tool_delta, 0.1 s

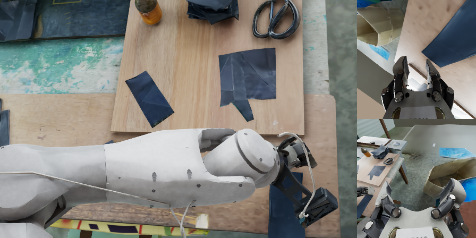R 383 602 255, -15 28 95, 99 1 16, 126. L 37 862 235, 42 88 22, -79 47 -40, 44. Camera 885, -21 91 36, 97 23 0

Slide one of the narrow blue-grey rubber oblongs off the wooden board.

L506505499499501500501
